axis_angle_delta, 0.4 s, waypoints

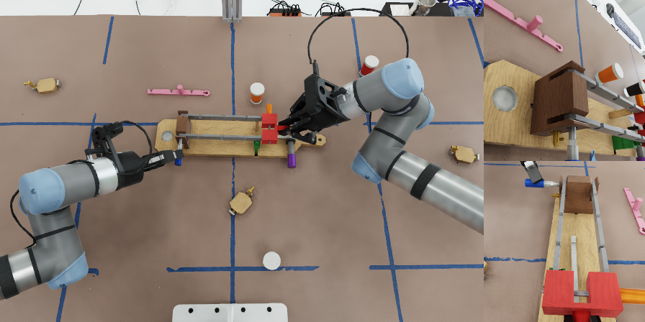R 537 -138 85, 3 66 -75, 100 -2 3, 18. L 463 138 85, 46 -64 -61, -4 -70 71, 16. Camera 173 -11 813, 35 -2 -94, -2 -100 2

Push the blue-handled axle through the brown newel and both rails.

right position: 0.0 0.0 0.0; gripper: 0.0
left position: 0.6 0.0 0.1; rotation: -0.35 0.94 0.05 0.1; gripper: 0.0
